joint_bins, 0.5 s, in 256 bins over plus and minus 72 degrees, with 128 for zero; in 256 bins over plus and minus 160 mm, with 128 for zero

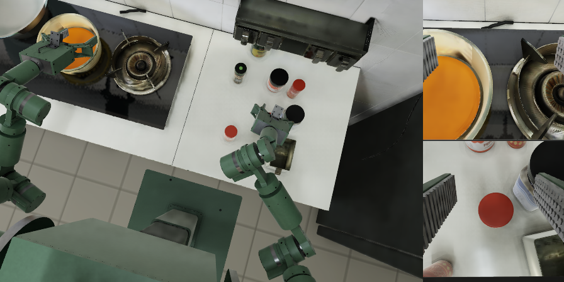R joints 124 -102 45 85 -11 -99 -126, 571 -225 171, 52 -9 -85, -18 -98 0, 62. L joints -93 -86 111 -129 12 84 -20, 619 416 258, 76 -1 -65, 1 -100 3, 85. Torso joints 344. Base. Camera 275 -100 1135, 15 4 -99, 27 -96 0

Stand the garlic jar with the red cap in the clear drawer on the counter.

124 129 126 124 127 135 130 191 128 128 128 128 128 128 128 255 128 128 128 128
